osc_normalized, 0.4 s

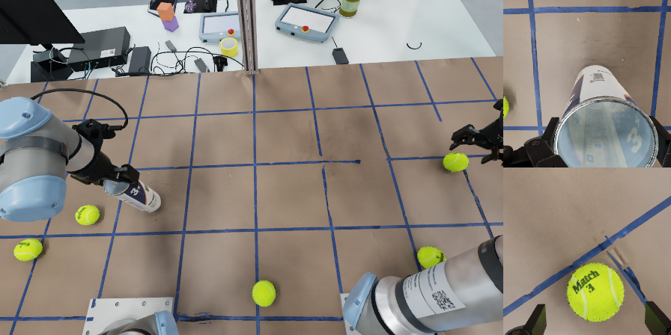R 517 -683 82, 0 0 -100, -55 -83 0, 88. L 417 362 189, 0 0 -100, 1 -100 0, 76. Camera 183 -28 784, 41 4 -91, -2 -100 -6

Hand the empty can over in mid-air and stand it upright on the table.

[-0.005, -0.008, -0.070, 0.000, 0.000, 0.000, -1.00, -0.001, 0.000, 0.052, 0.000, 0.000, 0.000, -1.00]
